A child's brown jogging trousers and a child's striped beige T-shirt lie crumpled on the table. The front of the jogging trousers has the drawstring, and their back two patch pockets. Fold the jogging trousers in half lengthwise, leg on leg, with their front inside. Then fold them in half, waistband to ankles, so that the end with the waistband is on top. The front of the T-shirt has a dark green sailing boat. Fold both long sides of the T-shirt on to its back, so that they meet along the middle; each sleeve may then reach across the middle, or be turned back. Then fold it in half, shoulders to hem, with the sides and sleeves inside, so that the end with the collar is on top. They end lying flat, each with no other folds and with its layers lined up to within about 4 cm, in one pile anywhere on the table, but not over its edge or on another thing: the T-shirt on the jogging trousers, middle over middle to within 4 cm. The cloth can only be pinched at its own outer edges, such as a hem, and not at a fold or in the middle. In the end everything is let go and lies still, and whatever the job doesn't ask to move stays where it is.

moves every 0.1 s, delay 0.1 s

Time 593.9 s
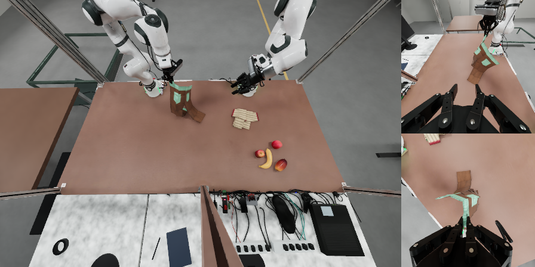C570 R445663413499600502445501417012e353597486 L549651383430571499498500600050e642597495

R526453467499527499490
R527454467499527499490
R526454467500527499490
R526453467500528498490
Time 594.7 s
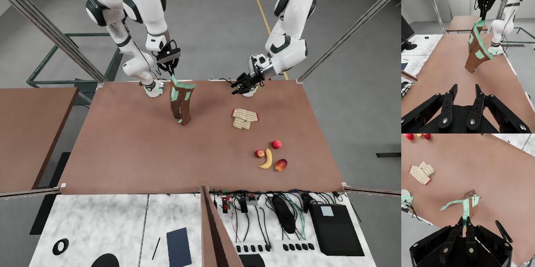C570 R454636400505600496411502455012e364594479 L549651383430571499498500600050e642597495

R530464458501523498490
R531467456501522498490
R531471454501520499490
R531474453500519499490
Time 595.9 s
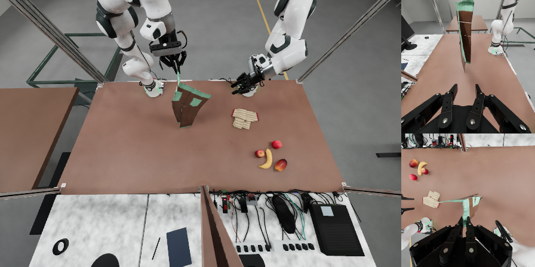C570 R468616382510599495401509491012e382596456 L549651383430571499498500600050e642597495

R511498479499507501490
R511500479499507502490
R510501481499506502490
R509502483499505502490
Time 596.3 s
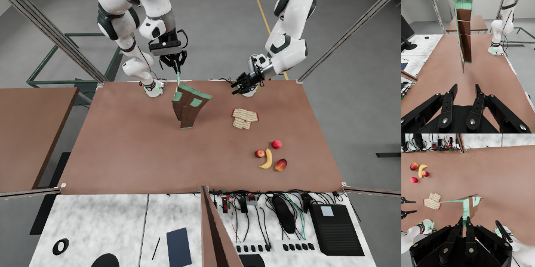C570 R469614380510599495401509494012e384597454 L549651383430571499498500600050e642597495

R509503485499504501490
R508503486499504501490
R507504487499504502490
R507504487499504502490
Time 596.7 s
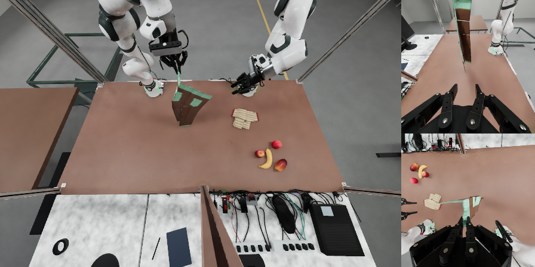C570 R470614379510599495401509495012e386598453 L549651383430571499498500600050e642597495

R507504489499503501490
R507502492
R504500496
R502497499
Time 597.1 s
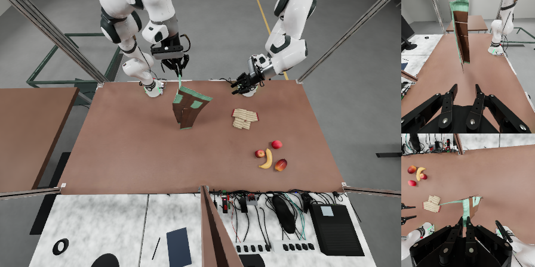C570 R471616376508599494400508497011e388599450 L549651383430571499498500600050e642597495

R500497502
R498497502
R497499502
R497501501
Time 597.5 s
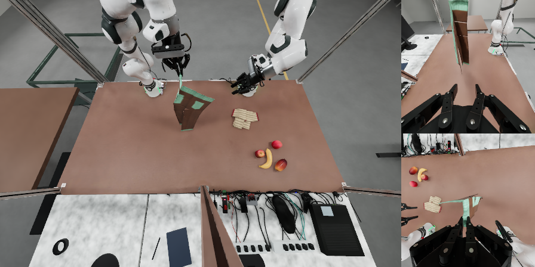C570 R472615376509599493400508497011e389599450 L549651383430571499498500600050e642597495

R497501501
R497501501
R497501501
R498501501
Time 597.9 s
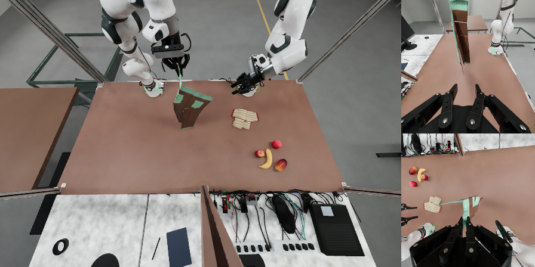C570 R472615375509599493400508498011e389599450 L549651383430571499498500600050e642597495

R498501502
R498501502
R498501502
R498501502
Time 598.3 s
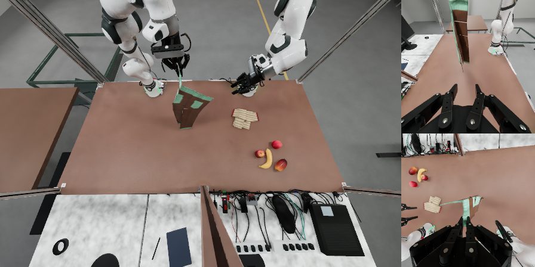C570 R472615375508599493400508498011e388599450 L549651383430571499498500600050e642597495

R498501502
R499500502
R499500501
hold
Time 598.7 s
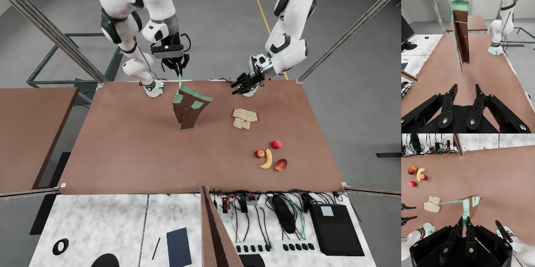C570 R471615376508599493400508498011e388599450 L549651383430571499498500600050e642597495

hold
R502500499
R502500498
R502500498
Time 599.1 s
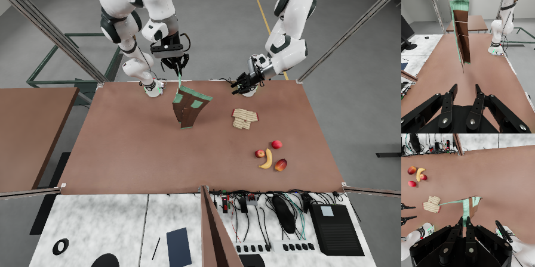C570 R471615376508599493400508498011e388599450 L549651383430571499498500600050e642597495

R502500498
R502500499
hold
hold
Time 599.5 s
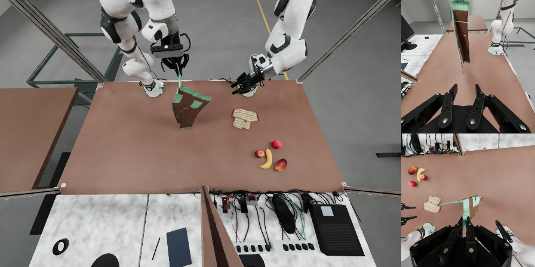C570 R471615376508599493400508498011e388599450 L549651383430571499498500600050e642597495

hold
hold
hold
hold
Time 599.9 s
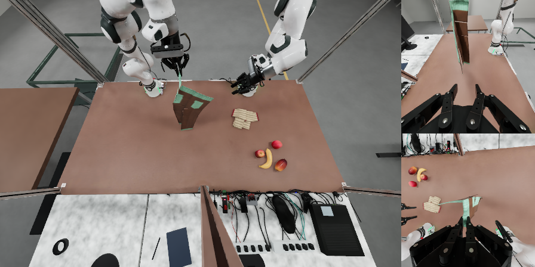C570 R471615376508599493400508497011e388599450 L549651383430571499498500600050e642597495

hold
hold
hold
hold
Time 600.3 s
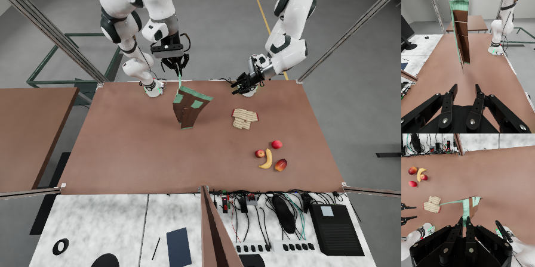C570 R471615376508599493400508497011e388599450 L549651383430571499498500600050e642597495

hold
hold
hold
hold
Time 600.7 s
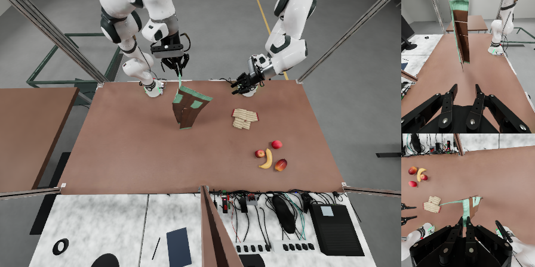C570 R471615376508599493400508497011e388599450 L549651383430571499498500600050e642597495

hold
hold
hold
hold
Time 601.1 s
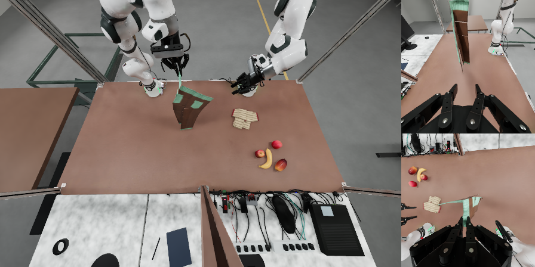C570 R471615376508599493400508497012e388599450 L549651383430571499498500600050e642597495

hold
hold
hold
hold
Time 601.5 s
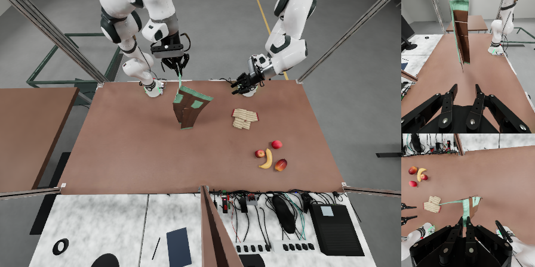C570 R471615376508599493400508497012e388599450 L549651383430571499498500600050e642597495

hold
hold
hold
hold
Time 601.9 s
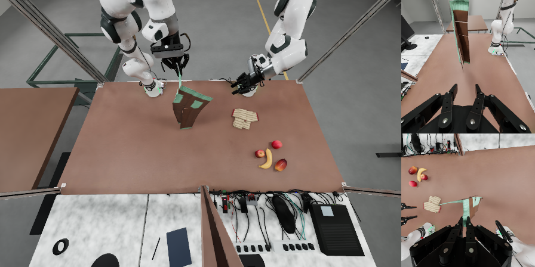C570 R471615376508599493400508497012e388599450 L549651383430571499498500600050e642597495

hold
hold
hold
hold
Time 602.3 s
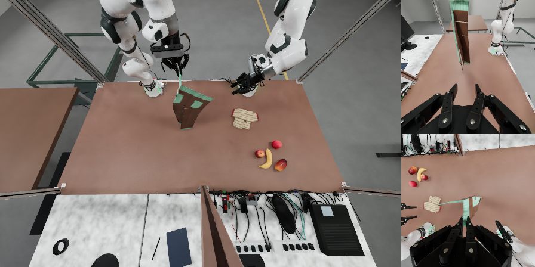C570 R471615376508599493400508497012e388599450 L549651383430571499498500600050e642597495

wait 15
L498499499
L495499499500499499500
L489498496501498498500
L483497494501497498500
L476495490502496496500
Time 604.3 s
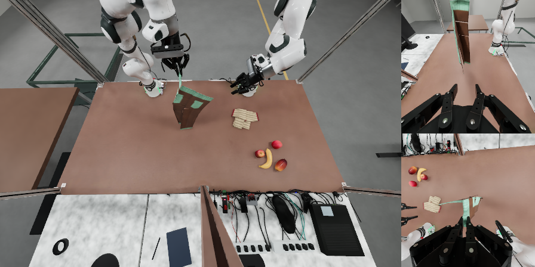C570 R471615376508599493400508497012e388599450 L548650383430571498496500600050e642597495

L470494486502496495500
L463494481503495494500
L457495475504494493500
L453497472504494493500
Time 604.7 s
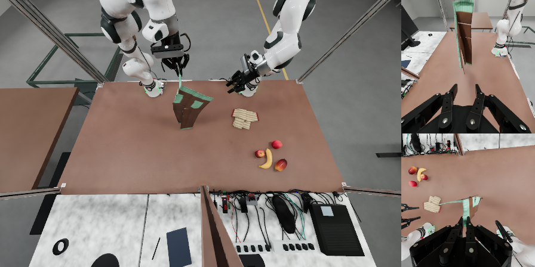C570 R471615376508599493400508497012e388599450 L540648382433574494490499600050e639597494

L452499471504494493500
L454503472504495494500
L456507473504495495500
L460513476503496496500
